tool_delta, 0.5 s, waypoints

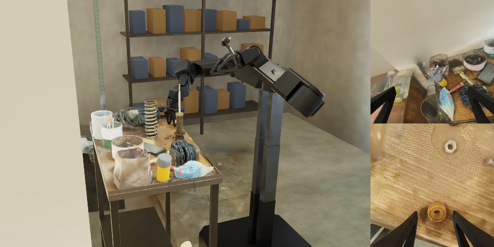R -74 739 2021, -14 98 -12, -64 1 77, 49. L 125 331 1521, -88 37 -31, -20 30 93, 99. Camera 767, 0 34 94, 100 0 0

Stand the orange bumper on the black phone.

R497503518499500500501 L500500500500500500500
